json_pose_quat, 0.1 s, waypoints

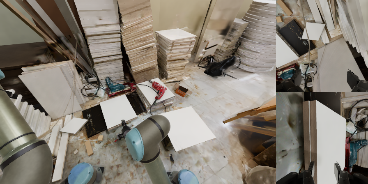R 404 137 88, 79 39 -47, 42 21 88, 44. L 265 685 562, 46 -2 -89, 1 100 -2, 88. Camera -73 -12 987, 70 2 -71, 5 -100 2
{"right": {"position": [0.404, 0.137, 0.088], "rotation": [0.271, 0.451, 0.729, 0.438], "gripper": 0.044}, "left": {"position": [0.265, 0.685, 0.562], "rotation": [0.236, 0.004, 0.972, -0.011], "gripper": 0.088}}

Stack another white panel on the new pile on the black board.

{"right": {"position": [0.383, 0.123, 0.105], "rotation": [0.290, 0.538, 0.696, 0.378]}}
